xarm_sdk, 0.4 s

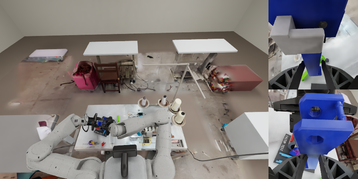R 365 208 282, 52 60 -61, 84 -21 50, 20. L 395 216 240, 15 -78 -60, -84 22 -50, 33. Camera -71 -56 1216, 66 -2 -75, -5 -100 -2
right.set_servo_cartesian([365.4, 208.5, 282.2, 140.9, -37.8, 102.2])
right.set_gripper_position(205)
left.set_servo_cartesian([394.6, 215.7, 239.7, -140.3, -38.7, -132.0])
left.set_gripper_position(336)

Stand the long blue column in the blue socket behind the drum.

right.set_servo_cartesian([365.2, 209.9, 284.2, 140.6, -37.9, 102.5])
right.set_gripper_position(69)
left.set_servo_cartesian([393.3, 227.1, 245.5, -140.8, -38.4, -131.7])
left.set_gripper_position(348)
